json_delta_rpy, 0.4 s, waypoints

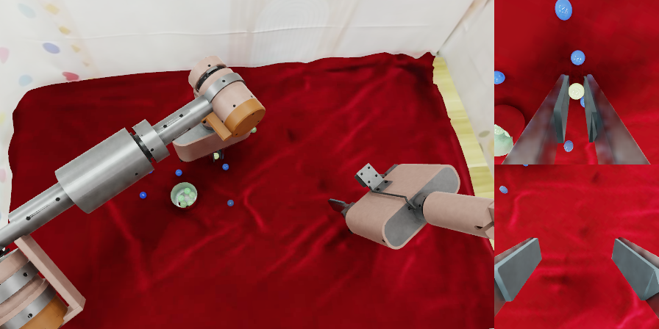R 433 -142 113, 40 30 -87, 61 -79 1, 67. L 550 99 33, 5 3 -100, 39 -92 -1, 12. Camera 258 61 695, 37 -4 -93, -4 -100 2

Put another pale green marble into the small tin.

{"right": {"position": {"x": 0.1, "y": -0.1, "z": 0.0}, "grip": 0.87}, "left": {"position": {"x": -12.4, "y": 16.5, "z": 17.1}, "rotation": {"roll": 0.1, "pitch": 1.7, "yaw": -5.1}, "grip": 0.10}}
